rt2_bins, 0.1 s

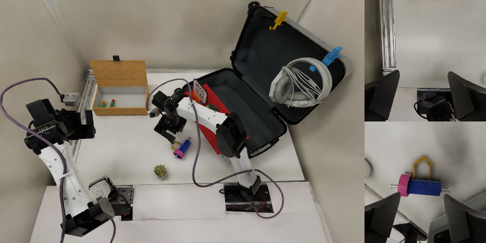R 255 16 100, -1 15 -99, 87 -49 -8, 72. L 192 369 278, 67 2 -74, 3 -100 -1, 80. Camera -180 5 950, 52 -2 -86, -2 -100 2

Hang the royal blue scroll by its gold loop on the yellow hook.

0 128 129 125 126 129 128 40 128 128 128 128 128 128 18
